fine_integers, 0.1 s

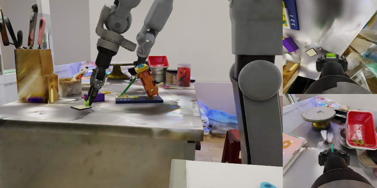R 553 -537 55, 21 -61 -76, -94 -33 0, 13. L 578 268 53, 30 16 -94, -45 89 1, 50. Camera 256 1110 236, 17 -97 -18, -99 -17 0
55334,-53667,5510,21389,-15126,7898,1325,57789,26840,5276,-6479,27317,1204,4957

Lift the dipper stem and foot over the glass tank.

55343,-53667,5526,21374,-15127,7911,0,57058,26698,4615,-6829,27241,1265,820
